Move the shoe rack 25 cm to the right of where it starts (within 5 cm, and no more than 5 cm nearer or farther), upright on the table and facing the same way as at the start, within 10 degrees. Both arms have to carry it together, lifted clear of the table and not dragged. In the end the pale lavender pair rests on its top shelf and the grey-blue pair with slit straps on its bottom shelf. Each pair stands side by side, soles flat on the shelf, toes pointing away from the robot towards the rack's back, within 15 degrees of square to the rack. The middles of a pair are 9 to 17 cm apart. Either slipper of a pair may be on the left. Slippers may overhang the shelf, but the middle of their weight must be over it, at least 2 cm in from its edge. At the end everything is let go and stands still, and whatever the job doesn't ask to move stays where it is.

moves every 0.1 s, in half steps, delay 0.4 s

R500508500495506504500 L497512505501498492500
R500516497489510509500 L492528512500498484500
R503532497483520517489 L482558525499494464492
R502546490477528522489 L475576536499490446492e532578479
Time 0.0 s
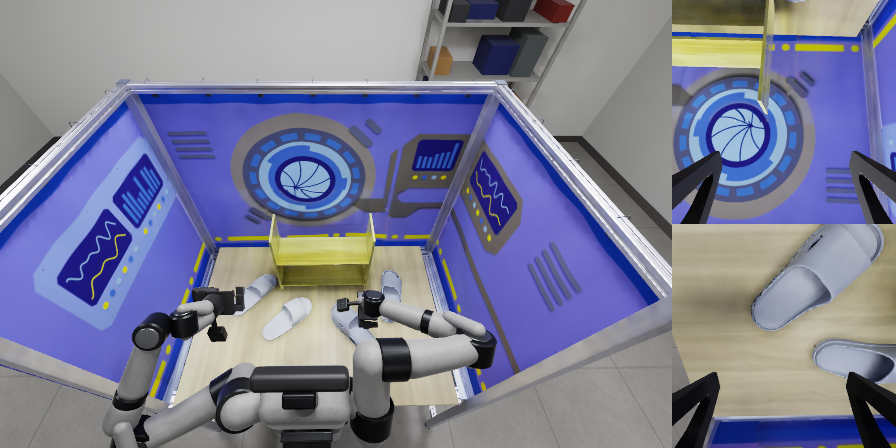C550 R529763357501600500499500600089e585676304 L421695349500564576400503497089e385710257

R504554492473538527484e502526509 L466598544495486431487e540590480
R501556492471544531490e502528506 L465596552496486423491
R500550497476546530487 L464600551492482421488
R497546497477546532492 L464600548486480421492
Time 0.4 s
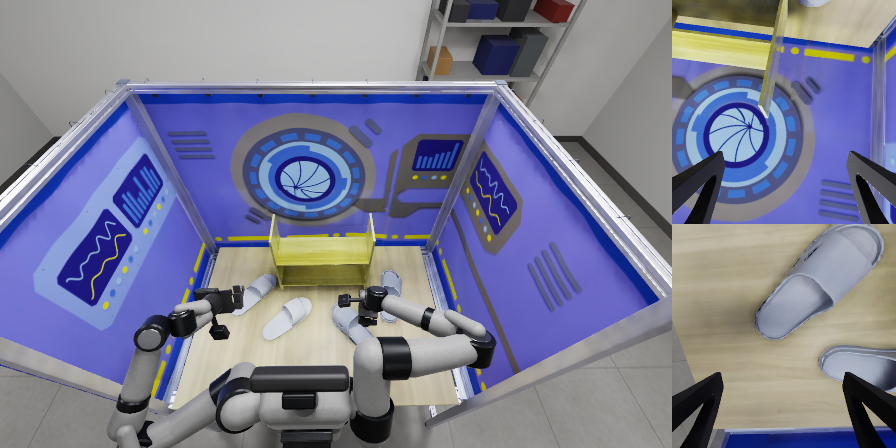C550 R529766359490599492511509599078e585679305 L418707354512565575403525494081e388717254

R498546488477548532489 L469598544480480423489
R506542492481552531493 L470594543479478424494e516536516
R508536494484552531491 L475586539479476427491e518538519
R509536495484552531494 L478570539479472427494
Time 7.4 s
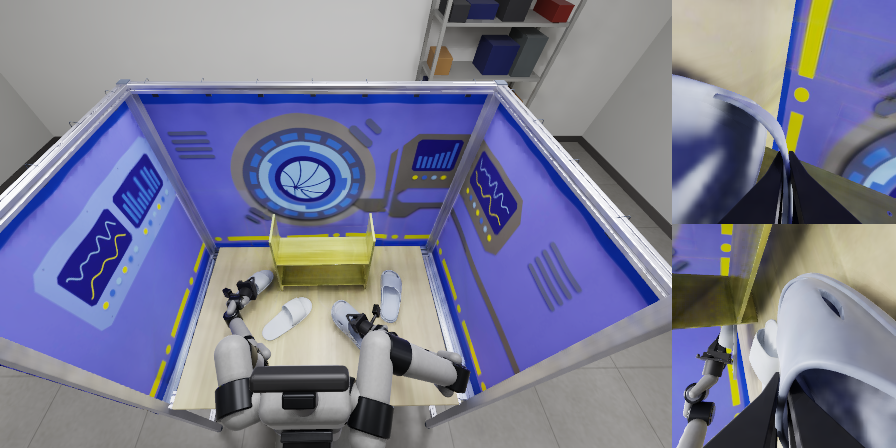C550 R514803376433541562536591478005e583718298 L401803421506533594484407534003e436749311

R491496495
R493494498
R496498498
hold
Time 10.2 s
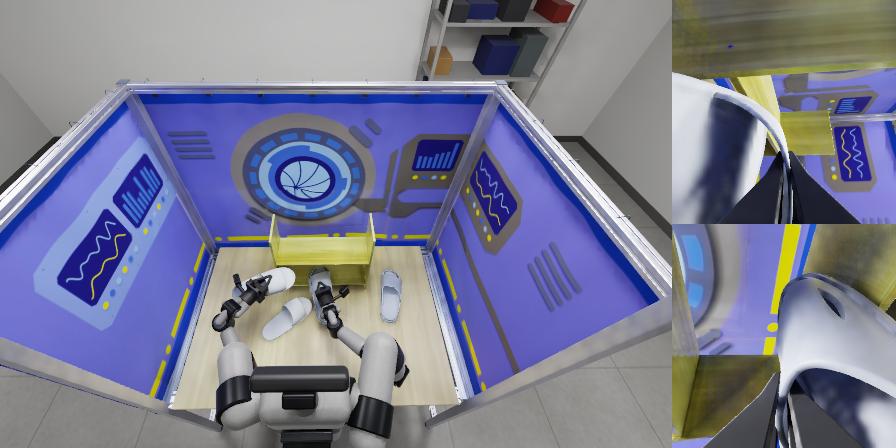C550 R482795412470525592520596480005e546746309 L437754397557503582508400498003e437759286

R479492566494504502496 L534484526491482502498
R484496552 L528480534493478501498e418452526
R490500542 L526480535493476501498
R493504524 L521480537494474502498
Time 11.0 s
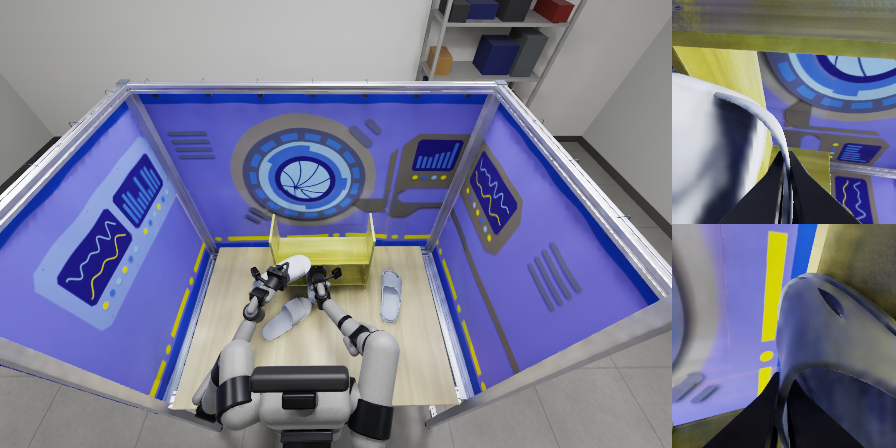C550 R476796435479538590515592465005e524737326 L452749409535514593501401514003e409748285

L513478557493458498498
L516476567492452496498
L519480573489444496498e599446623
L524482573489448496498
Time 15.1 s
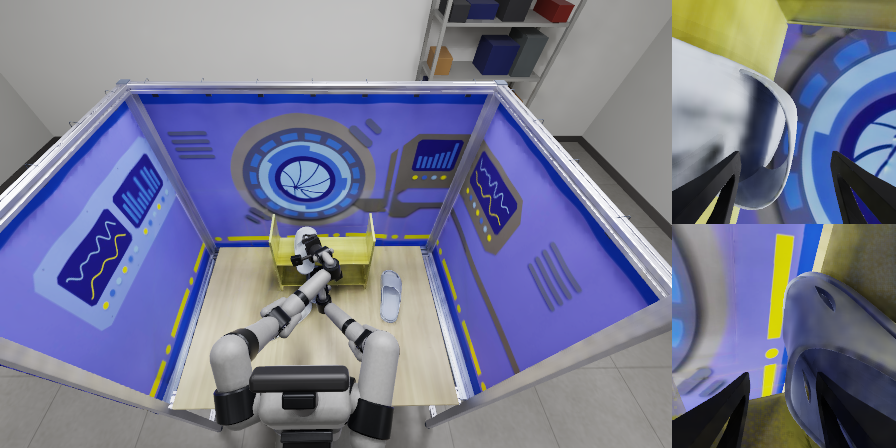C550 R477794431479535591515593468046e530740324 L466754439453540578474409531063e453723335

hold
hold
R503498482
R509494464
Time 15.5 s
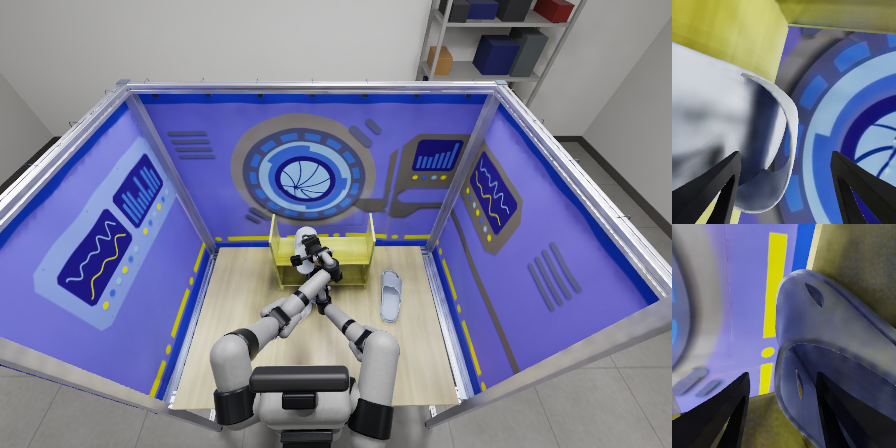C550 R477795430479536591515593466046e530740323 L466754439452540578474409531063e453723335

R517492445500504500500
R527494436500508500500
R541494446503516503500 L510494484503500500500
R557494459504524505500e533514465 L519486469
R578496469502532509500e530514465 L526480447515506503500
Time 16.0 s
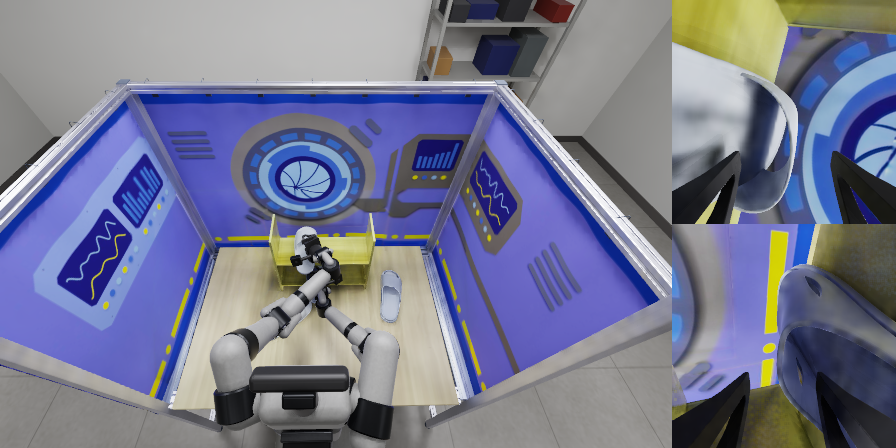C550 R478794425479536591514593466046e534742320 L466754439452540578474409531063e453723334

R592494476502536512500 L520474437528510506500
R616498480502528512496 L505486418545516510500
R627504478502516512500 L491490411560520516500
R639508476502510512494 L481512399560528516493
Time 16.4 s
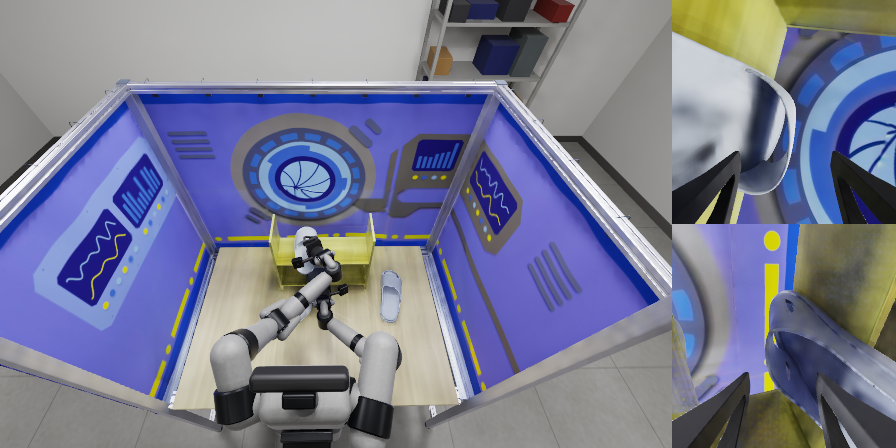C550 R487792415491535593506594465046e542746311 L468751435452538580474408528063e451726332

R635508475501506514500e565504418 L476528395551534515493
R630506476501502514500e552504415 L459550394536540509491
R628514470499502514500 L450564396522546505495
R619520469497500513500 L434580407508548506493
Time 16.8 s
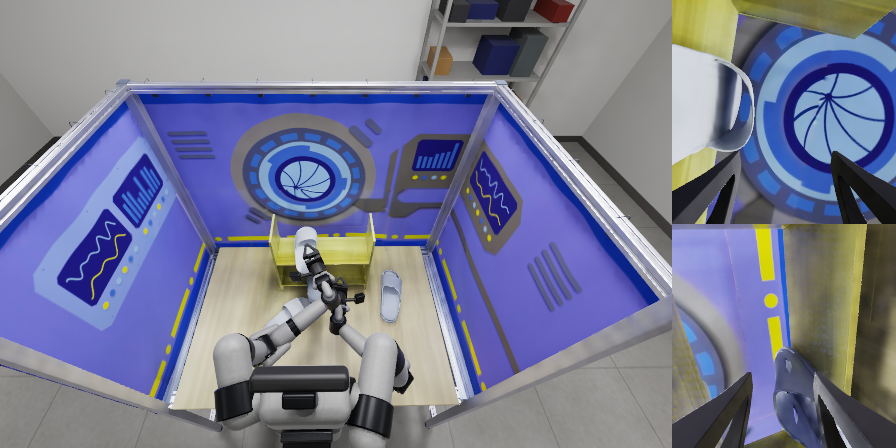C550 R514792410504535593490593465041e553747299 L470744417465497594484402490060e436744311

R619512477502500512500 L439588413501554507500
R615508485503500510500e481526443 L437598427493558516493
R604520484499500514500e455538454 L437606436488560526500e398416465
R579536486496502514500 L435612450480560535500e426424491
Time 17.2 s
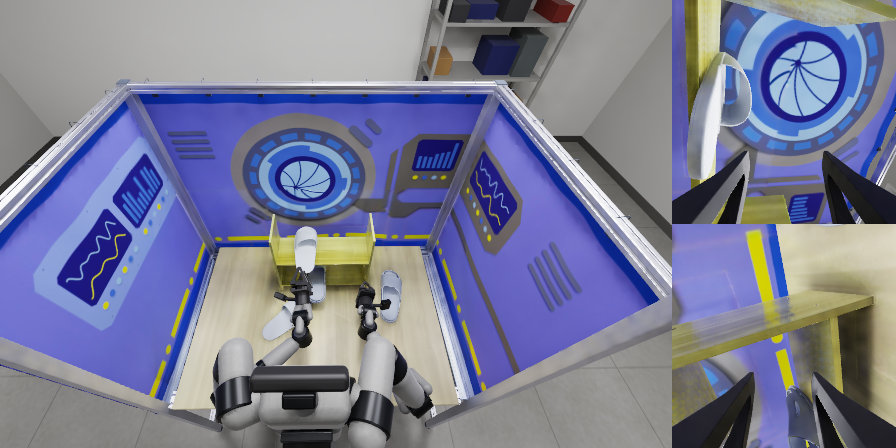C550 R540795405503536593478591465040e563748286 L462754397497477597482404477048e414748285

R566534495498502510500 L438622453475558539500
R537520511501500507500e468518518 L447618461472554536500
R524514517e468516524 L448598478474548532500
R502494522 L471574496481536521500
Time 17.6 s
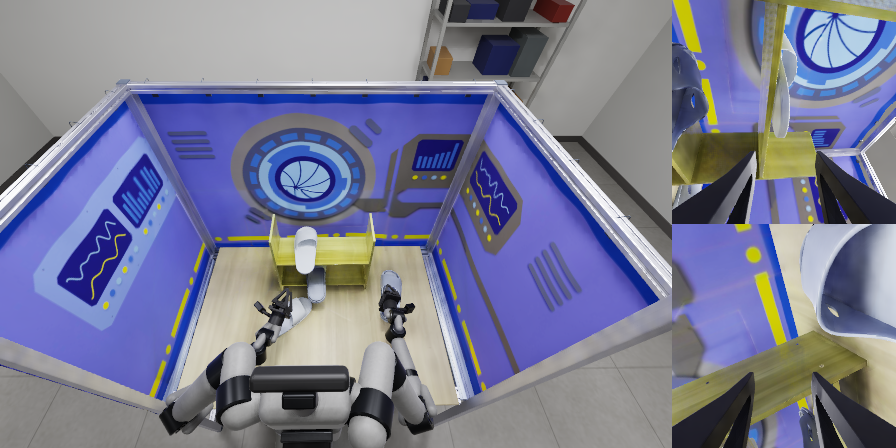C550 R562795404501535594473590466040e562750278 L451772387535485592488401488041e394735275

R501486517 L491564508486524511500e528532537
R505486512e472514510 L517542512491514502500e533538524
R503488510e464516509 L524524517496506498500
R499492508 L514504517
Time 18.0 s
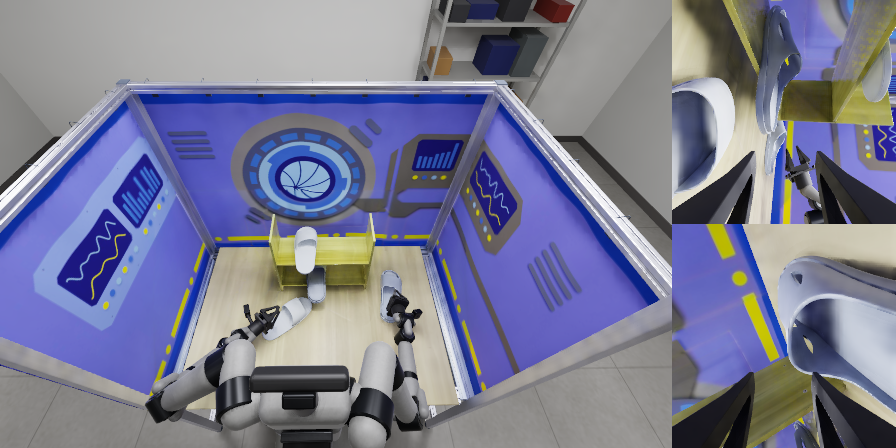C550 R568803403500537593468588464040e556753280 L437799378567518572516402510041e389728282

R498494507 L506494513
R502494506 L504494507
R501494504 L504494505
R501496502 L504494505
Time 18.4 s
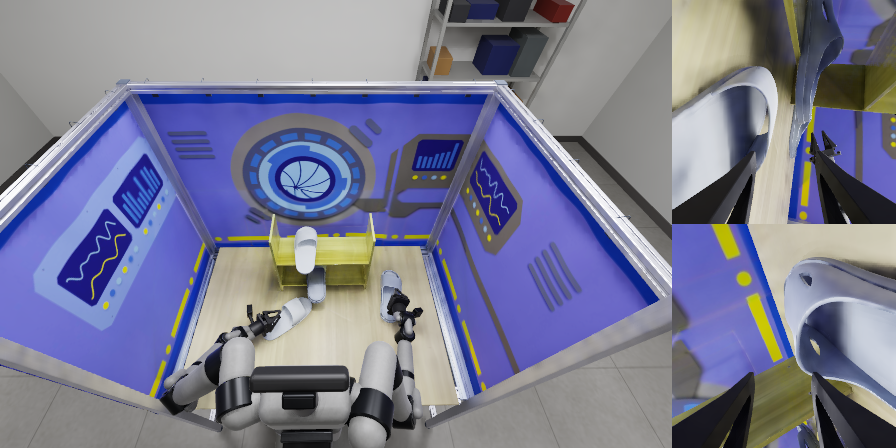C550 R569802403500537593469588465040e553755281 L440807379572523566518403514041e392733286

L504494505
L501494504
L501496504
hold
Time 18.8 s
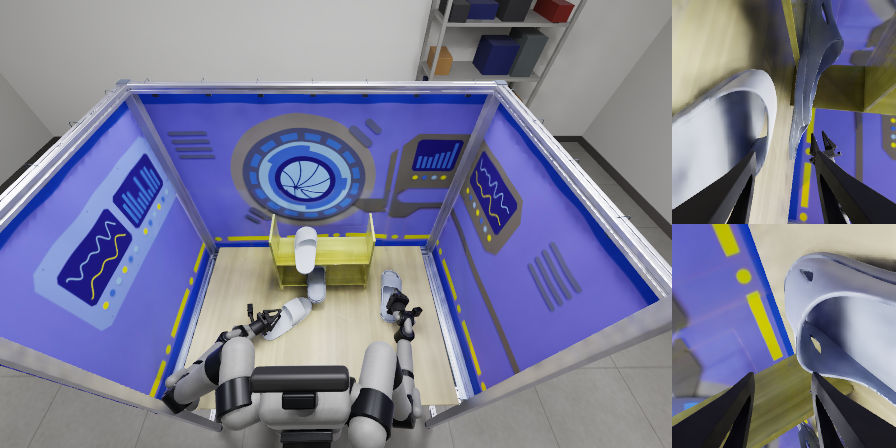C550 R569801404500536593469588465040e553755281 L440806379572522566518403514041e393733286

hold
hold
hold
R500516513 L509514511501498502500
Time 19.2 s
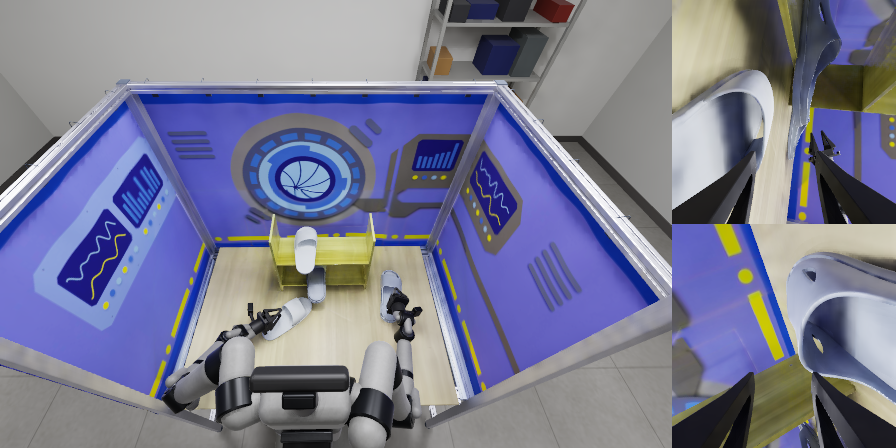C550 R569801404500536593469589466040e552755281 L441806380572522566517402514041e393733287

R498532525500498497500 L521526522
R495530541 L535526530
R492520550e477496563 L541516537
R497512557e473494571 L545510538
R496510558 L545510538
R496504545 L537508526
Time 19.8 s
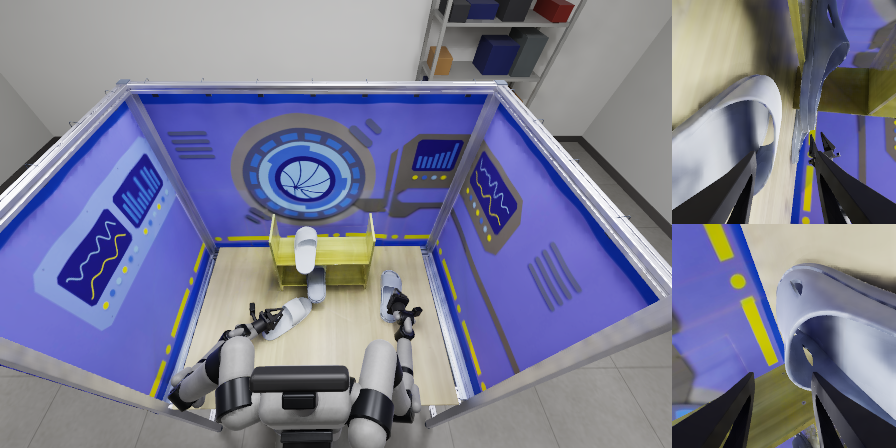C550 R570806406500538593470588464040e552754286 L443809383571523566518403514041e396736289

R495498535 L530506517
R494496521 L517506504
R495496509e488500510 L510504500
R495498504503500500461e488504502 L507502496500500500460
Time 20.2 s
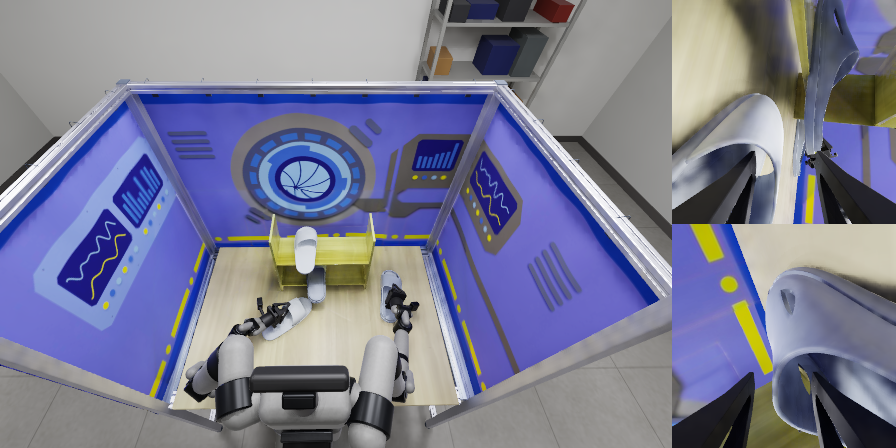C550 R570812415500537593470588464040e549752298 L449812391571522567518402513041e403740295

R498500501501502502461 L505502496500500500460
R499502498500500500477 L503502495500502500475
R497500500500500500495 L505502496500502500495
L505502496
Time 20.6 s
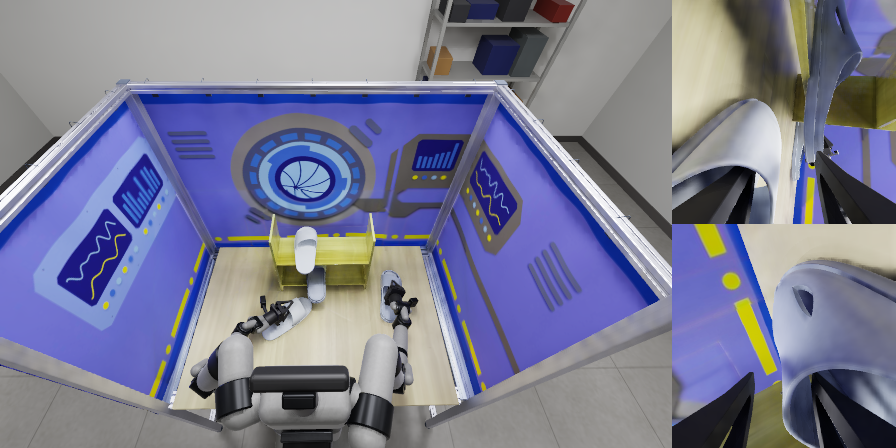C550 R569811419499536593470589465032e549751303 L451812393571522567518402513033e405741297

hold
hold
R500478500 L490494488
R500454500 L477490478
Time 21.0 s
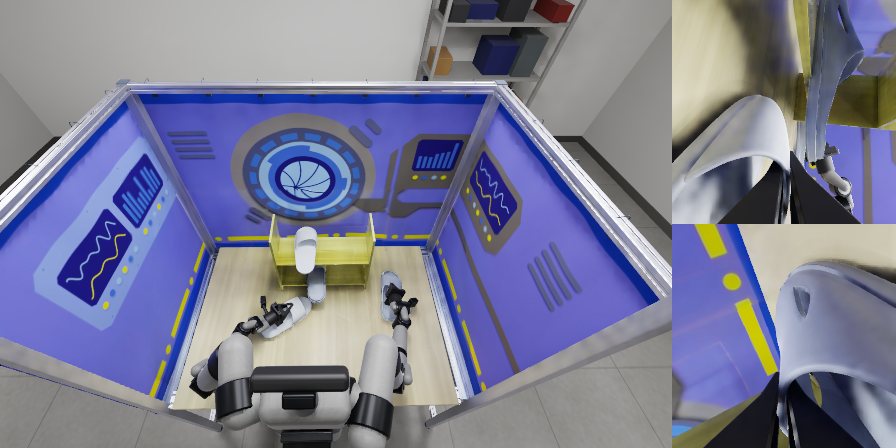C550 R569811419500536593470589466004e548751303 L451813392571522567518402513003e405741297

R503442500 L455490462
R511448494 L439494452
R506478492 L450476461
R506496495e487506497 L463458474e462476457
R506506495e487504500 L477448491e468478464
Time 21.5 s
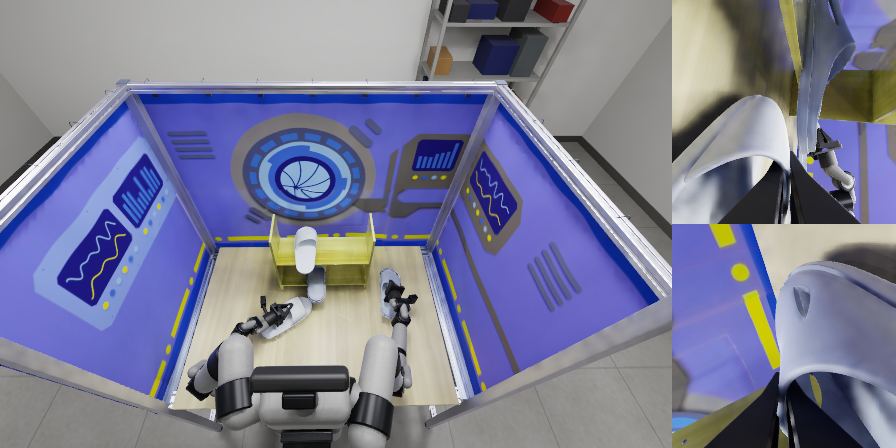C550 R568804420498535594471589466004e548752301 L451810390572521566517402512003e403740295

R501508494 L482452494
R496508495 L491476492
R498508494 L490496498
R500506497 L488504502
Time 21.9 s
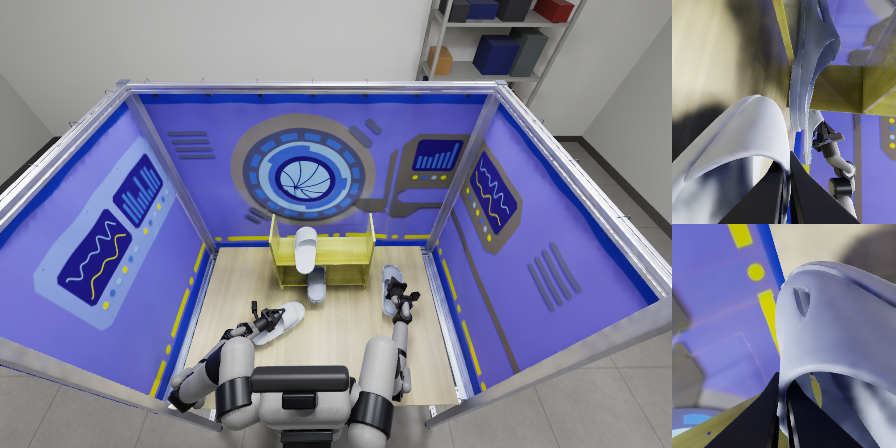C550 R569798420500535594471590467004e547753298 L443802383572521566517402512003e395735287

R499504498 L490502503
L490502503
L490500503
L493500504
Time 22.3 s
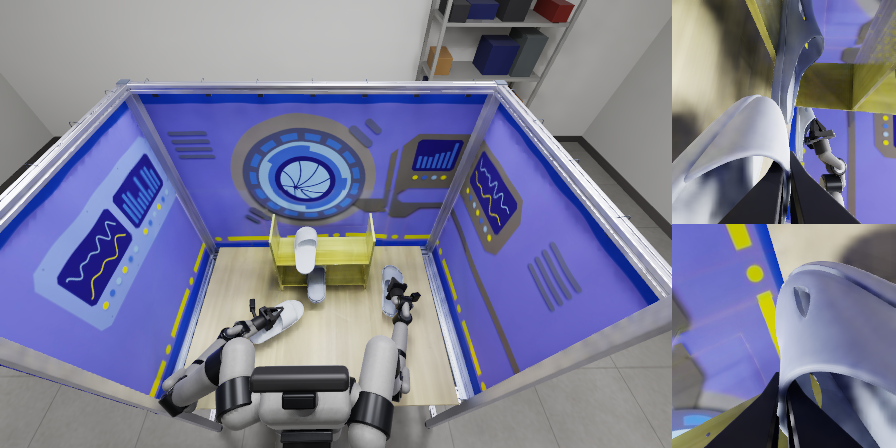C550 R569799420500535594470589466004e546753298 L444799381573521565517402512003e392732285

L496500501
hold
hold
hold
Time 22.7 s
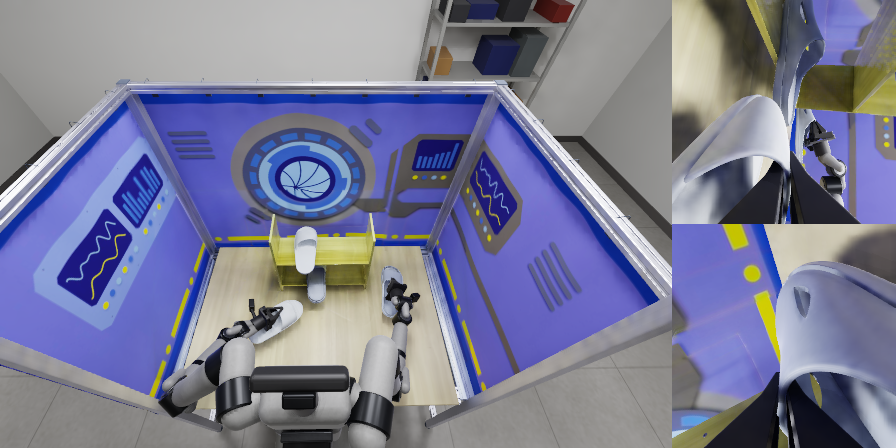C550 R569799420499536593470589466004e546754298 L443799382572521566517402513003e392732285

hold
R491498486501502489497 L513484494497506503498
R481498474502504480497 L525466487493510504498
R458500446503506469497 L549442488492510499498
R438504424502506462497 L562430490492508496498
R425502406506504469497 L581418501495500488498
R424502399507502476497e477510384 L588410513497490484498
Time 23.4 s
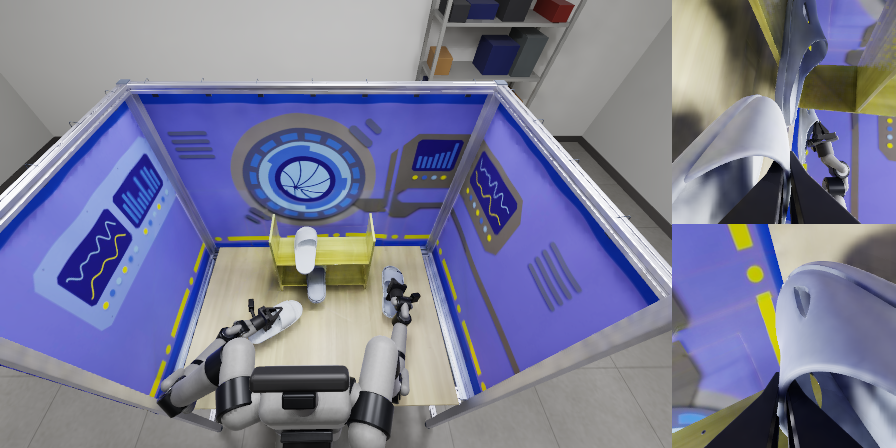C550 R568798418502535594475591466004e545755295 L443798381572524565519403514003e391731284

R425496403509494492497e492498390 L597408524499482477498e527544480
R423490410511484507497 L603410527500476472498e552574478
R431486432511476522497 L601414538505470465498
R424486451511468535497 L598408549512470464498
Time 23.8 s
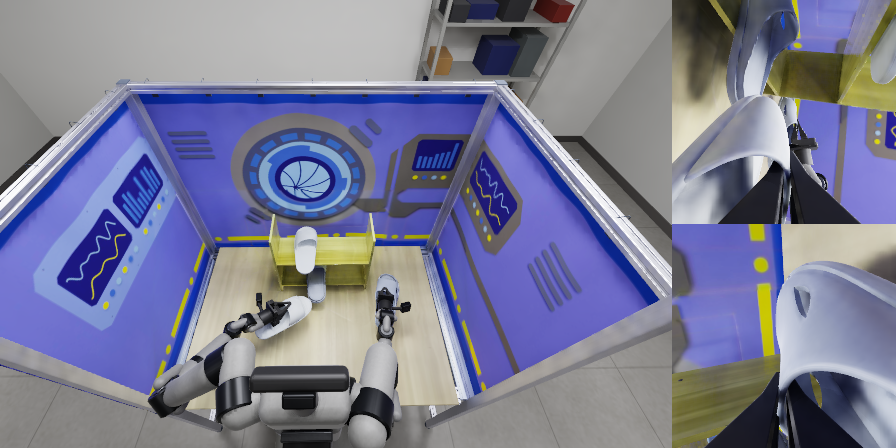C550 R556797403513531594496595469004e538760277 L456783382574523564515403518003e389728283

R432484486510470534497 L586416557517470470498
R439480514510474531497 L575420560518472472498e606570519
R433480550506482523497e521504550 L562428576518468478498e613558534
R427478575503490516497e513508575 L556434586516464482498
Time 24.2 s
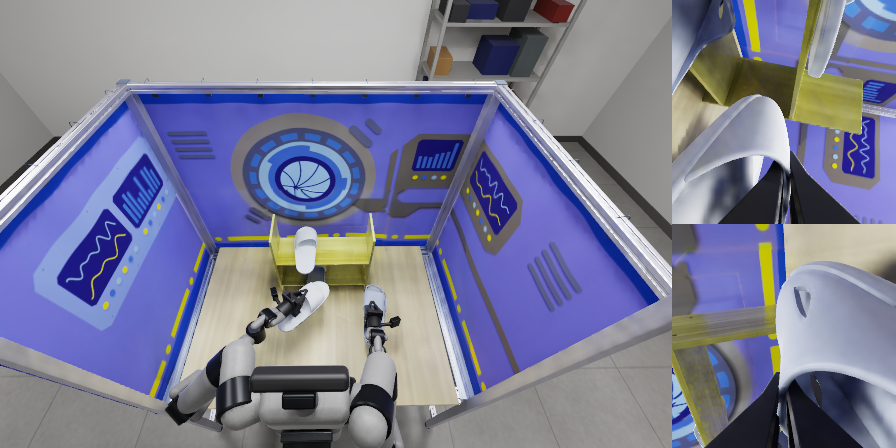C550 R540796388498526597491596474004e537759260 L474766389563510577493402518003e398739281

R431472593499498508497 L546440594509466492498
R445478600496504501497 L532438601501466502498
R445482600492508496497 L521452610481466515498
R447480599493510495497 L519462617469466523498
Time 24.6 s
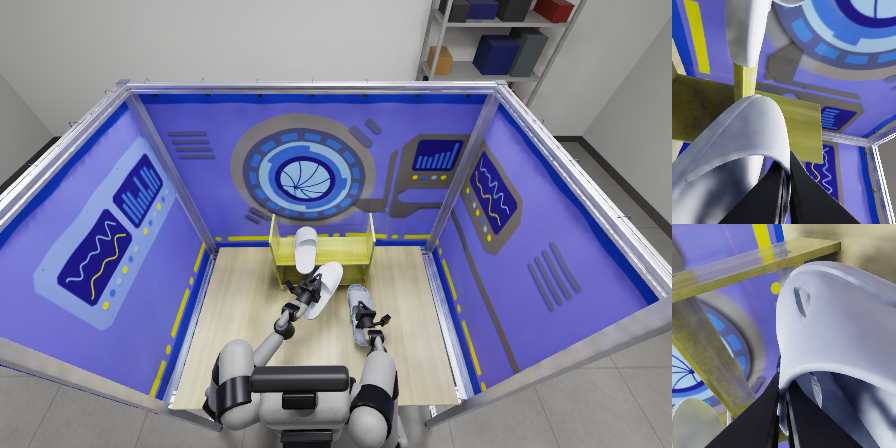C550 R526796390478521595477594474004e540758263 L487755402544494590476403505003e418752286

R451480600495510494497e480486607 L513466616468470527498
R453484601495508494497e484476612 L512466609470474527498
R466486600495506494497 L512478599478482521498e529372629
R472488598498506494497 L502478600488488520498
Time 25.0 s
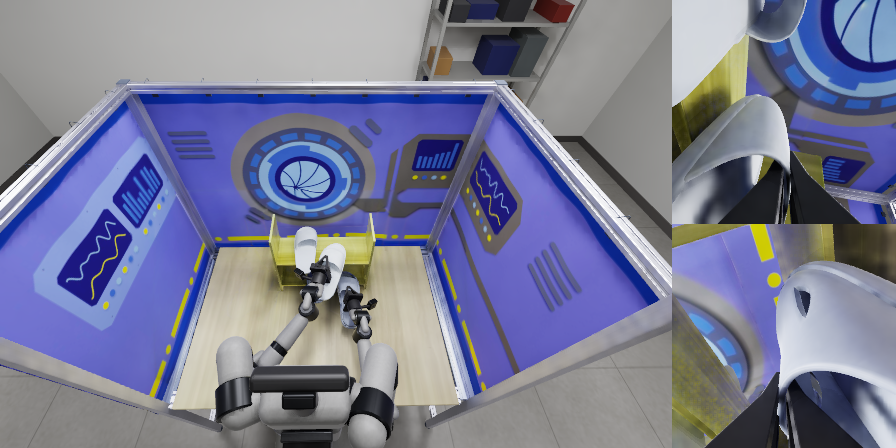C550 R514794408481527594476592469004e536759281 L490752422518506598482402510003e436750303

R478494580 L507492577495492509498
R488496567503504500497 L523504556499500506498
R500502544 L525504531
R499506524 L519504513
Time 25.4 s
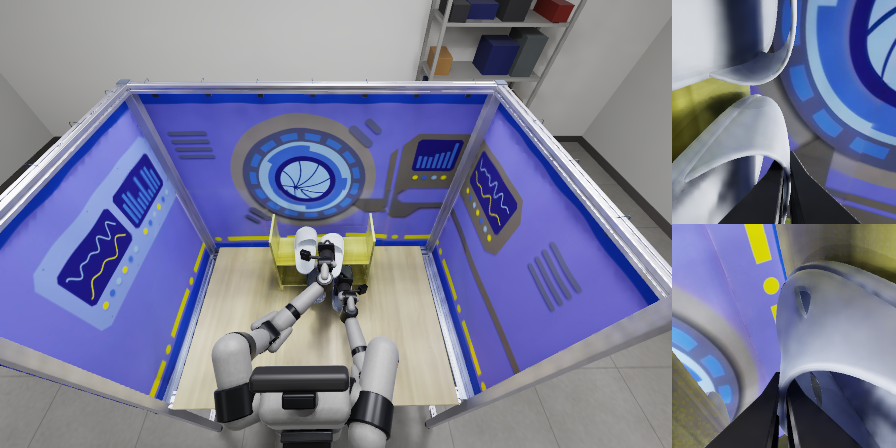C550 R505796428487535593478590463004e530755302 L487753445495532595496405532003e447730329

R499502511e508488516 L515500506e501482507
R500504503e510492510 L510498502e498484507
R501500502500500497540 L510494500501502502540
R506502501500500497540 L501496502503502500540
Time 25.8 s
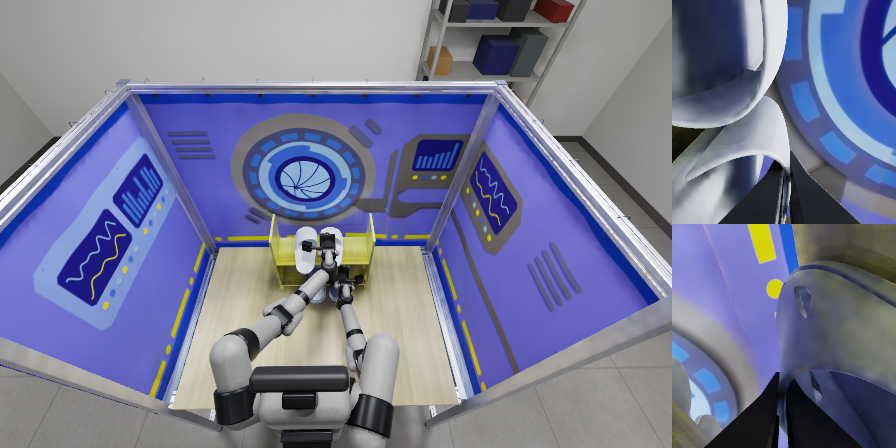C550 R504796437489534593478591465004e526750313 L489755452493533594498406533003e455721335

R504500502500500497532 L501496502503502500540
R504498502502500499512 L503496500501502502527
R503498503 L507494499503502500514
L506494501503502500505
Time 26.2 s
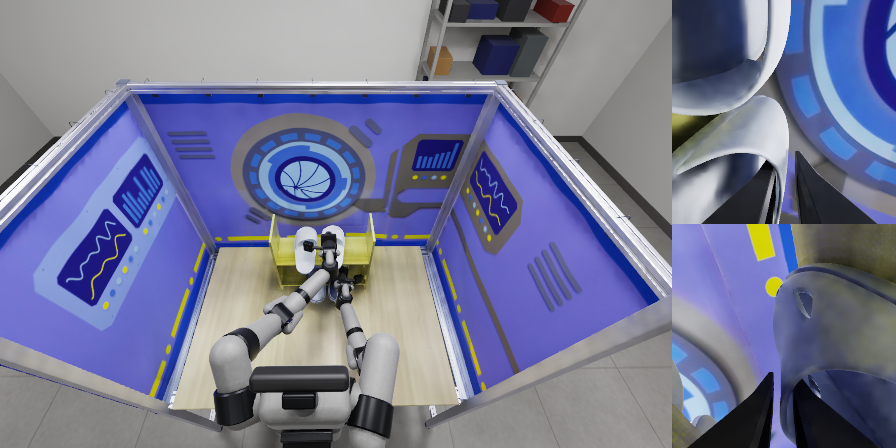C550 R503797437488534593477591464023e527749315 L490755453494533594497406533023e456719336

L504494502
hold
hold
R500500497 L502498496
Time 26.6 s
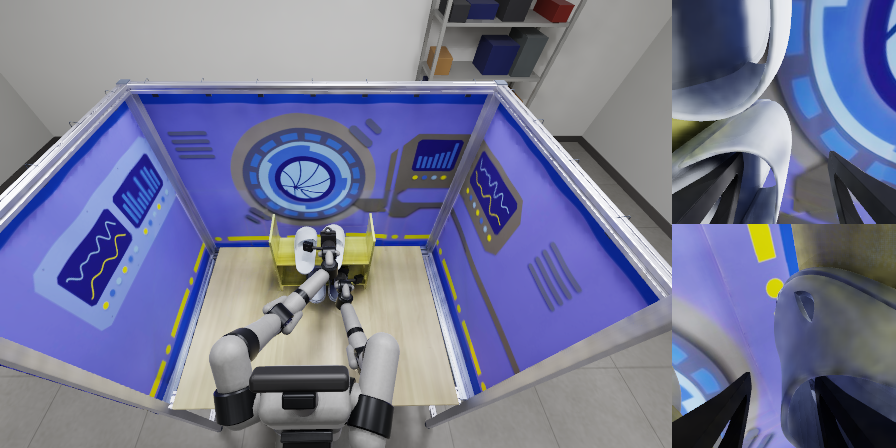C550 R503797437488533594478591465044e527749315 L490755453494532594497405532059e455719336

R502500493 L502500490
R501500489 L500502484
R501500486 L493508479
R501512476 L492512475
R503518472 L492512475e478508495
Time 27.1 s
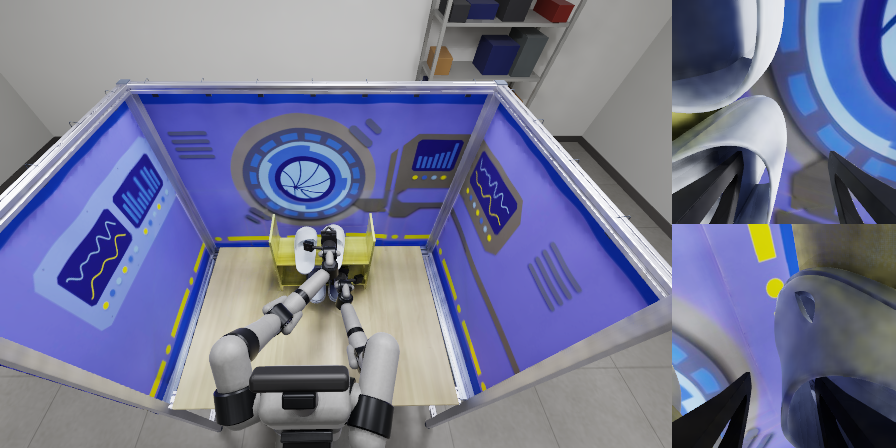C550 R503796438488533594478591465044e527749315 L491754453495531595498405531059e455720336

R503514472 L494510474e476506493
R500512472 L491502474
R501512470e521508478 L496494473
R503514469e523508478 L496506467
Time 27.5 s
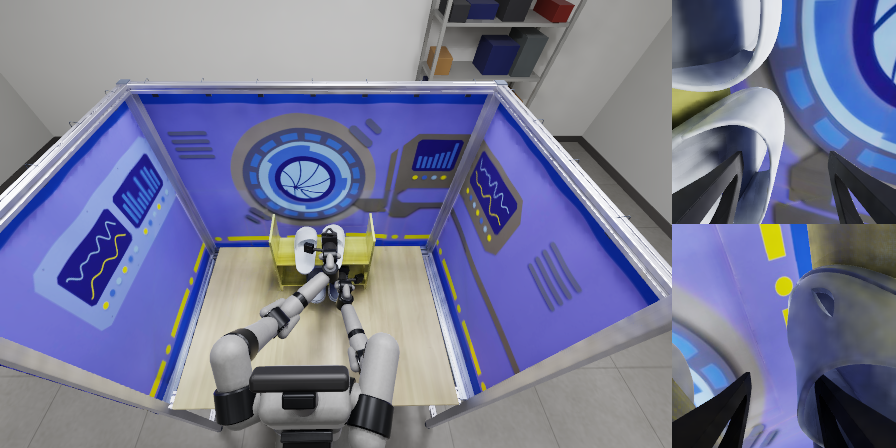C550 R504794436489531594478592467044e529750313 L492754449495531595497405530059e452723334

R506512479 L492514478
R505508488 L489512493
R501508492 L493508498
R499508493 L496506498
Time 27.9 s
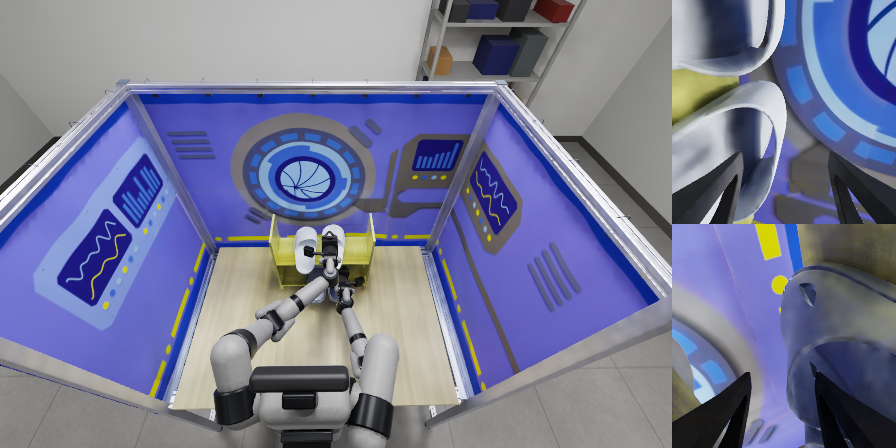C550 R504794432488531594478592467044e531752309 L492752444495530595497405530059e447725333

R499510493 L496506498
R499510493 L496506498
R501508494 L496506498
R500504497 L496504498
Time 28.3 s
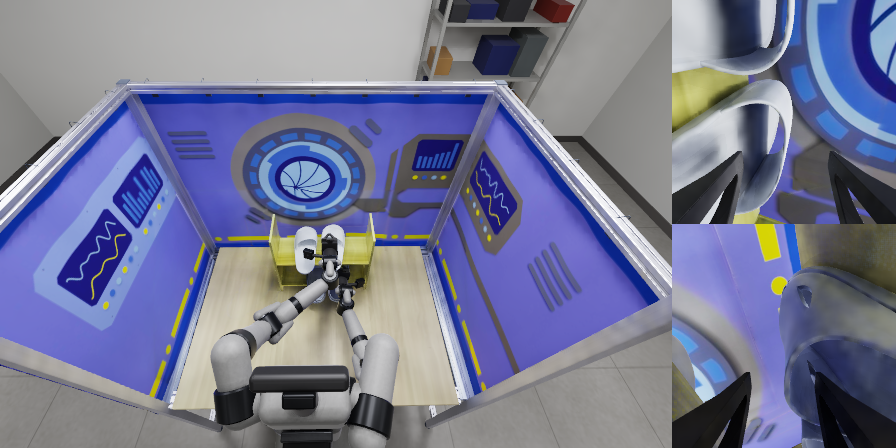C550 R505794431488531594479592467044e532752308 L492753442495530595498405530059e446726332

hold
hold
hold
R501498486 L499492480
R503494472 L499484462
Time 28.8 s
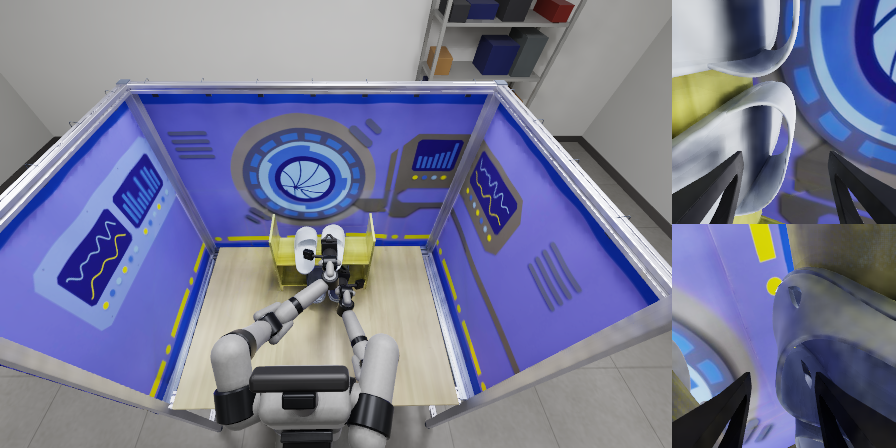C550 R504795430488532594478591466044e532752307 L492754442495531595498405531059e446727332

R508494457 L487476443515500496500
R512494449 L467472434526498491500
R522484445504498499500e548508448 L429476424544496487500e412562425
R529474445509498498500e559502446 L408476417554494484500e411574395
R547460451516498497500 L392492416548496486500
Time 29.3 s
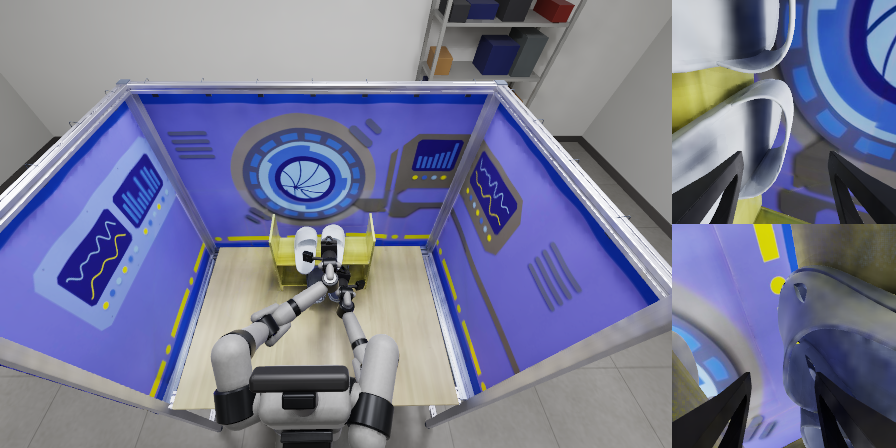C550 R505793427489532594477591466044e534754303 L491751436495530595496405530059e442729329

R554450455520496496500 L391504419539502488500
R561444460525498490506 L385520426518510500494
R556442461529502484506 L390538430496518508494
R549448468529504481505 L404546447487520516500e402468410
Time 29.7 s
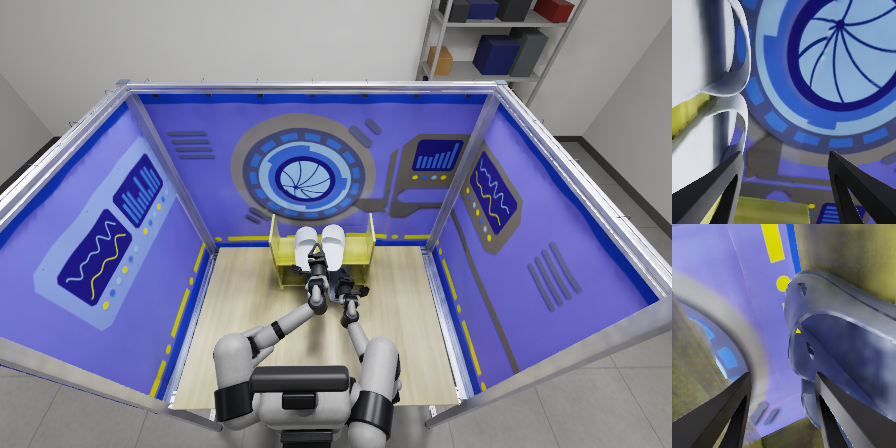C550 R509788417488528595477593470044e542755293 L479742421494498600486401497059e426740314

R544454474526504478500 L423548460488520520500e426468426
R538462489521506478500 L450574477490522519500
R531466500515508480500 L459586495494522518500
R521474516510508487500 L464584516493518514500e496500493
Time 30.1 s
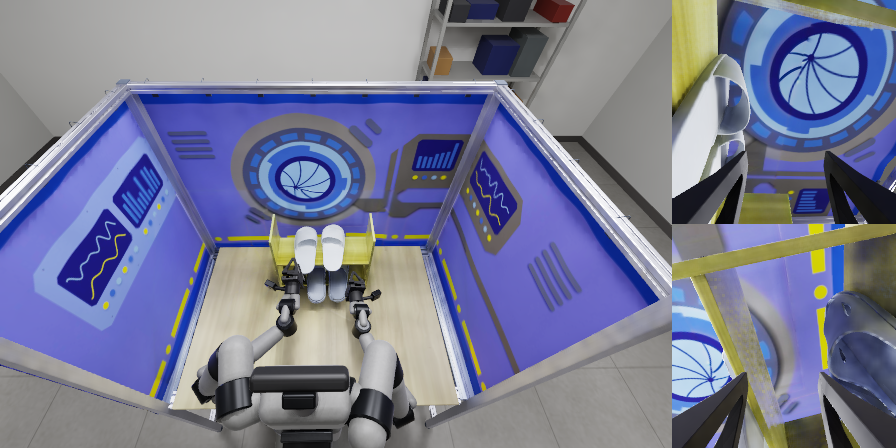C550 R521776409490512599483598486049e551755282 L456746407502488599485402489053e406742292

R514478527508506491500 L472568529492516509500e512514505
R508488532505502493500 L491540533495510504500
R502482534505500496500 L505518535498506501500
R498486523 L513492525
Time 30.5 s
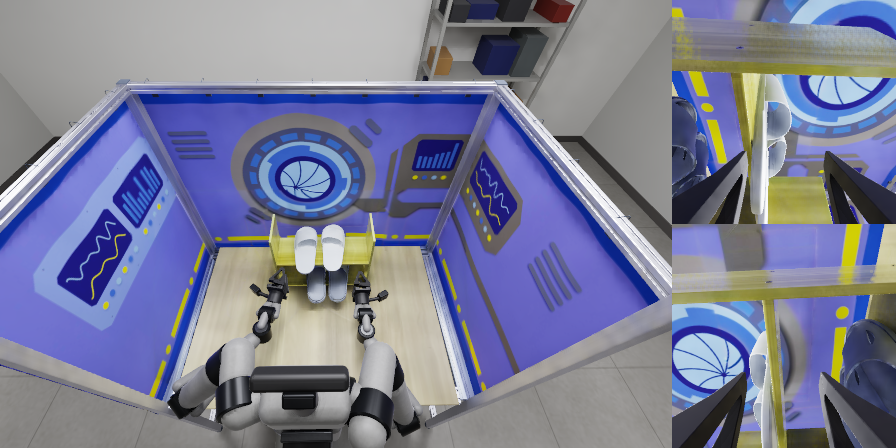C550 R527770407495502600496600498050e554754278 L445761405517496598498400497053e397737284

R496490511 L511484514e511510504
R495494507 L510492502e510510497
R495494507 L506496501
R495494507 L506496501
